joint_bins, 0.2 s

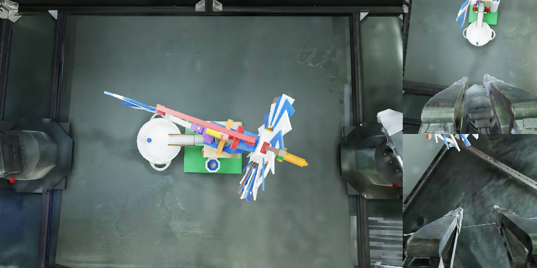R joints 34 -24 4 -59 106 -37, 38 -206 426, 73 40 -56, 25 60 76, 34. L joints 13 -32 -26 -1 115 4, 35 309 492, 12 -52 -85, -99 -14 -5, 18. Camera 2 -4 694, 9 2 -100, 1 -100 -2

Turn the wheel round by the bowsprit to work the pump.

118 134 106 139 134 166 148 128 128 128 128 128 128 78
